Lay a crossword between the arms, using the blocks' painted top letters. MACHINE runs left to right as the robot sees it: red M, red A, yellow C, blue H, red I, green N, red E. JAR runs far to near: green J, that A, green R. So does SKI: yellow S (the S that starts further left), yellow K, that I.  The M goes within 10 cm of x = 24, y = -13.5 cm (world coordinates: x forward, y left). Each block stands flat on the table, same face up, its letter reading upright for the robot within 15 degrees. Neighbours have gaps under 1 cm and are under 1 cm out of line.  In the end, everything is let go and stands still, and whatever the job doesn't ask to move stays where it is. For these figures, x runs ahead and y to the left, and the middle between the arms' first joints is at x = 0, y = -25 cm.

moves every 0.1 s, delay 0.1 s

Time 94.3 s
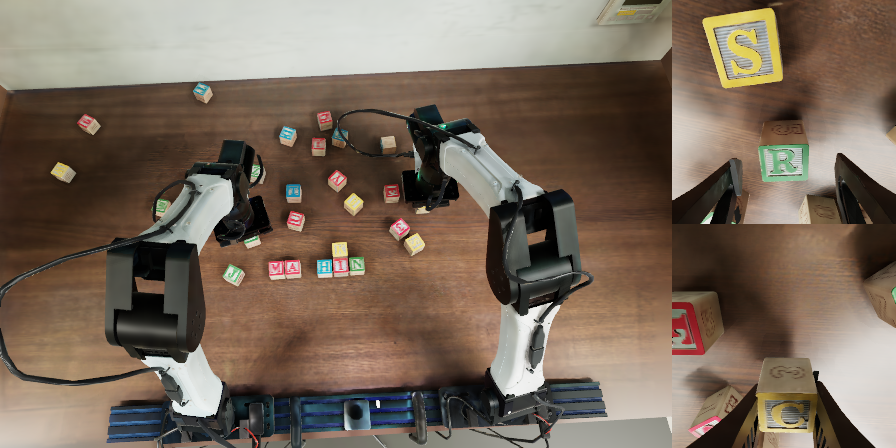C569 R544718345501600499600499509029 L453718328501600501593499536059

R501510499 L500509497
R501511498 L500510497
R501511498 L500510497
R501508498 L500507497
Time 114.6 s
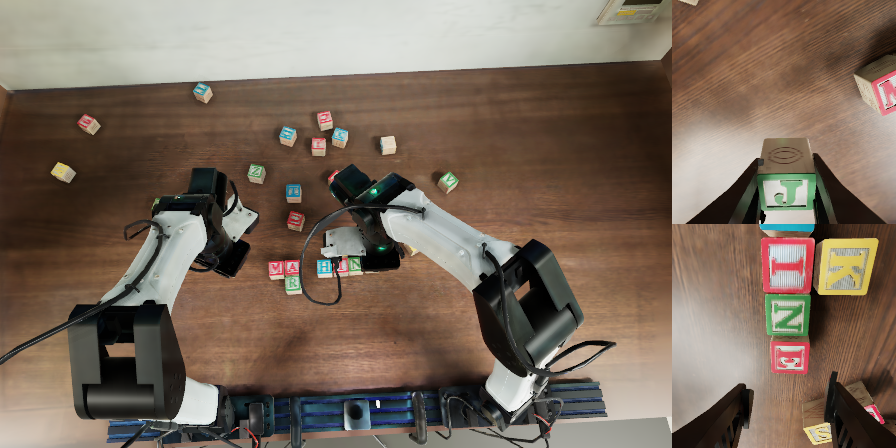C569 R518708317502600498491502600049 L447709311501600498592498461030

R521468537507499505500 L523471521506488499490
R522473539507498504500 L525476521505487499490
R523479538506497503506 L527483520504487498490
R524483538505497503506 L528489519503486498490
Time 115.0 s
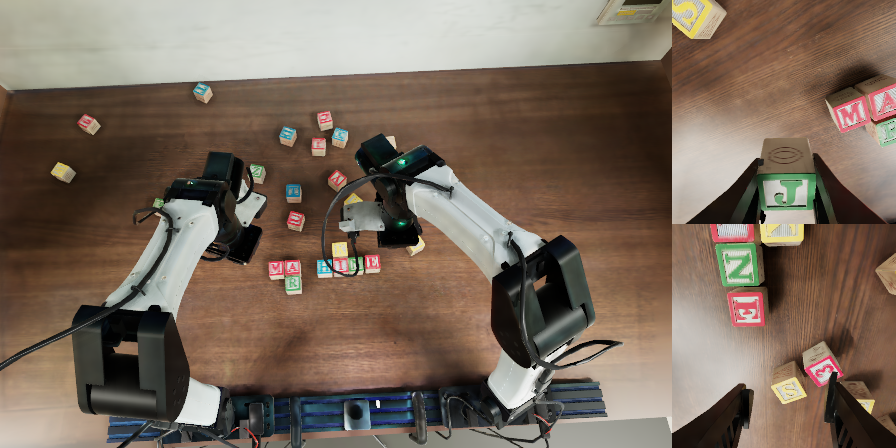C569 R526702325500600501494500600051 L454704315501600502595499470030

R525491537504497502505 L528491518502486498490
R526496535503497501500 L528492518502486498490
R526497534503497501500 L528493519502486498490
R526496535503497501500 L529493518502486498490
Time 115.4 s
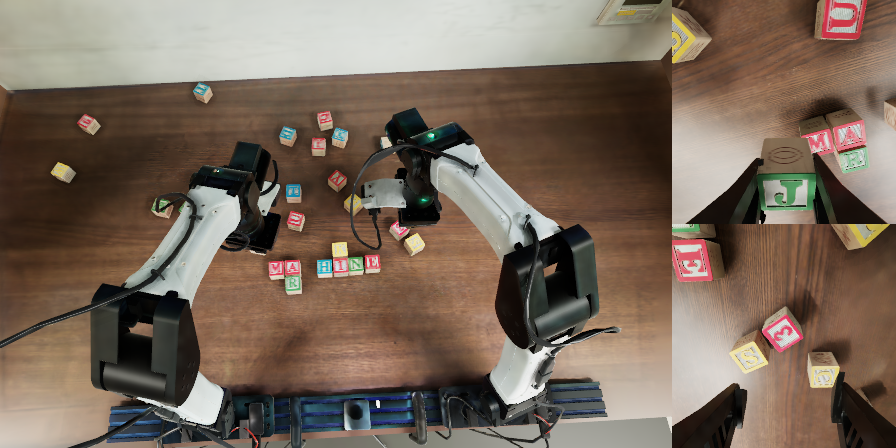C569 R535701336500600503494497600057 L462704319502600502598499481030

R524496533503497501500 L527494517502486498490
R521497531503497501500 L524494516502487498490
R513496522503497501500 L516493512503490498490
R506502513501497501500 L513499506501491499490
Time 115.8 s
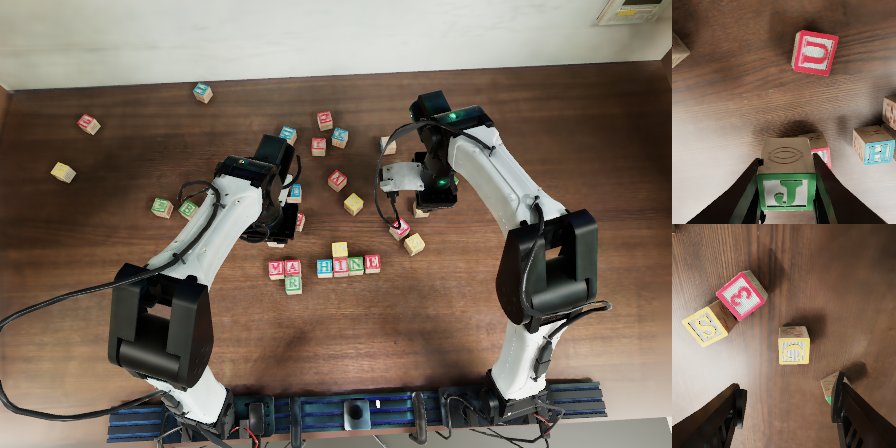C569 R544703345500600503493497600057 L470705323502600502600498494030

R501507507 L511504502500492499490
R500510506500499501500 L511508501499493500490
R501509505 L509507500500494500490
R501511503499499500500 L507507498499495500490
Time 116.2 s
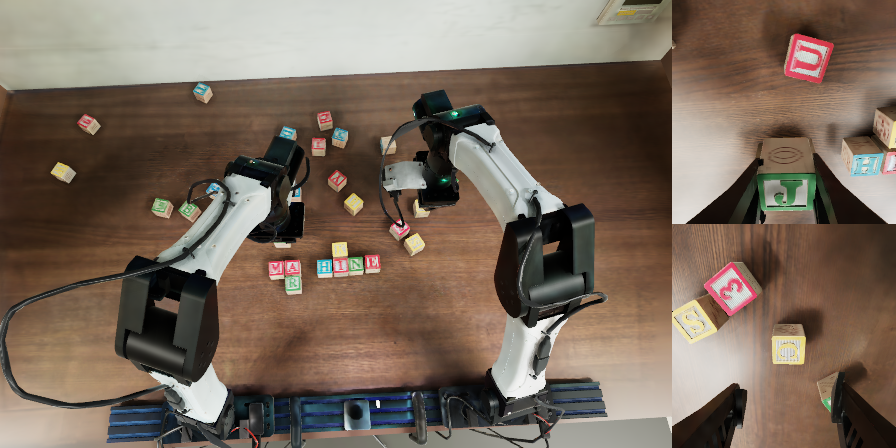C569 R544706345500600502492498600057 L472707323502600501600498502030

R501511502 L506506497499496500490
R502511501499500500500 L505508496498497500490
R502510501 L505508496
R502510502 L505508496498498500490
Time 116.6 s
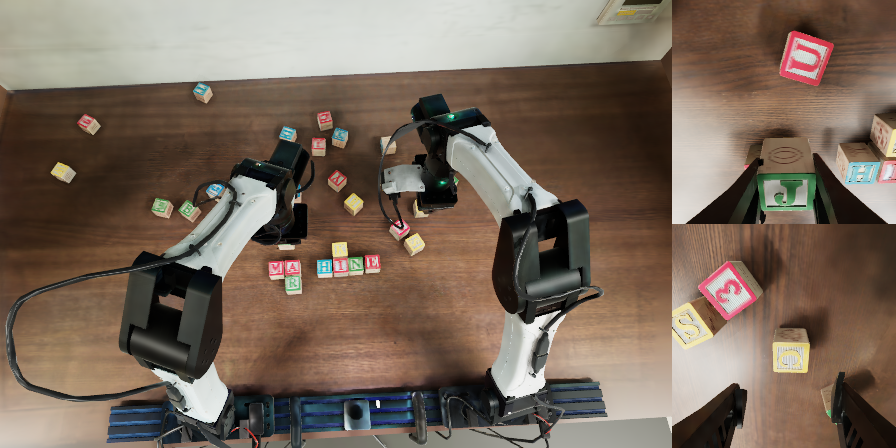C569 R544709345501600500491500600057 L473710323501600500600499506030

R502510502499500500500 L506508496
R502507502 L505505497
R501504502 L504502497
R501501503 L503500498
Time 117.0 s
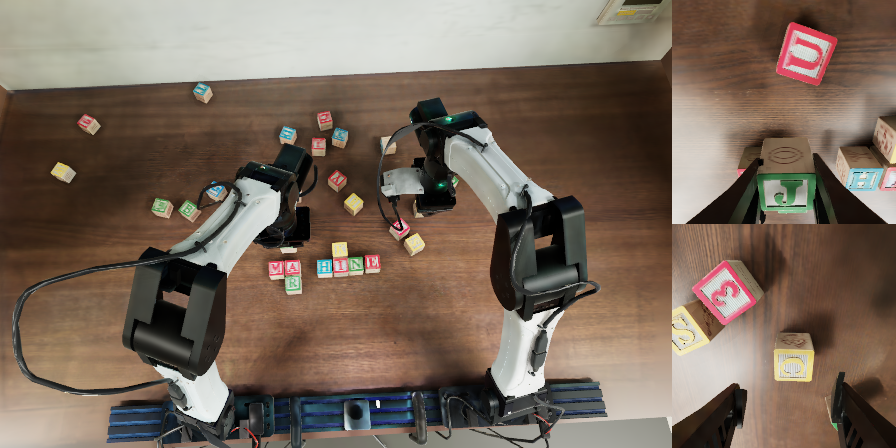C569 R544711345501600499491501600057 L474711322501600499600499507030

R501500503 L503500498
R501500503 L503500498
R501500503 L503500499
R501500503 L502500499
R501500503
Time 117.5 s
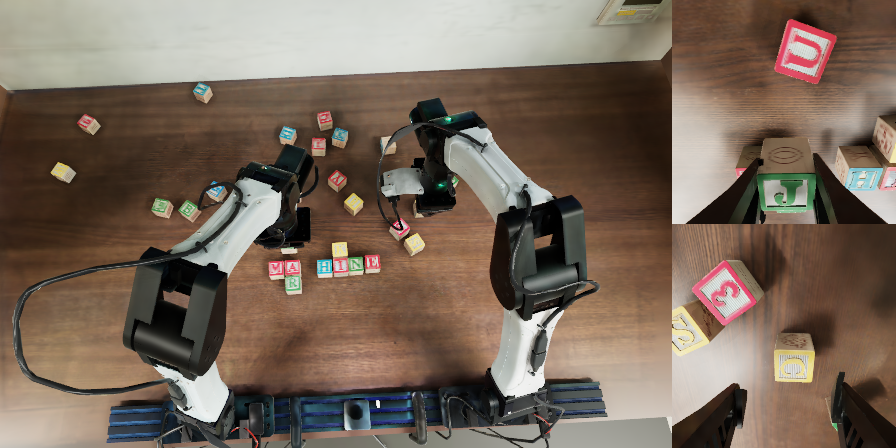C569 R544711345501600499491501600057 L474711322501600499600499507030

R501500503
R501500502
R500500502
hold
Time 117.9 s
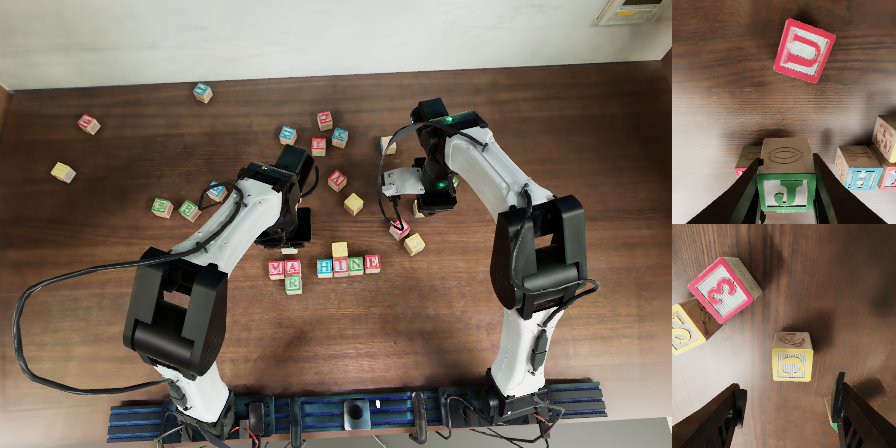C569 R544711345501600499491501600057 L474712322501600499600499507030

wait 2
R500505502 L501506499
R500512502 L502512498500499500490
R500517500 L501516496
R501519495 L500517496
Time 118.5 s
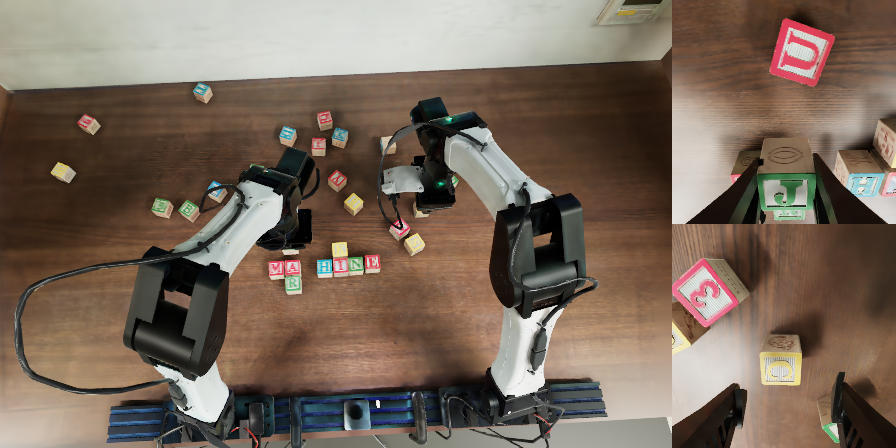C569 R544713347500600502491498600057 L475714321501600500600499507030

R502518493 L500515496
R501515494 L500512497
R501510494 L500508498
R501510494 L500507498
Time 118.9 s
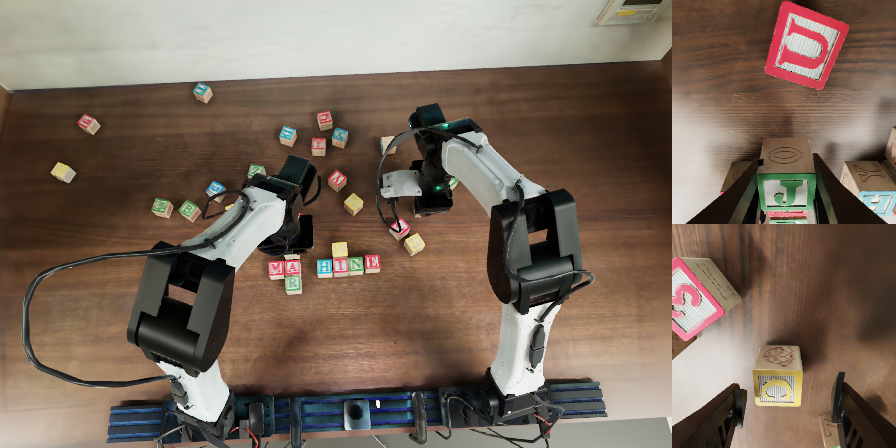C569 R544718347500600501491499600057 L475718321501600500600499507030

R501510495 L500508499
R501512495 L500510498
R501513494 L500511498
R501510494 L499507498
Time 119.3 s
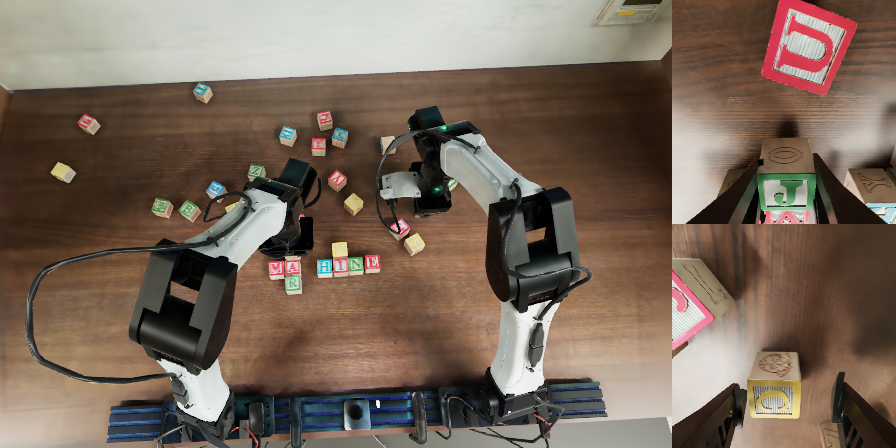C569 R544720347500600501491499600057 L475720320501600500600499507030

R501506494 L499504499
R501504494
R501504495
R501503495
R501503495
R501503495
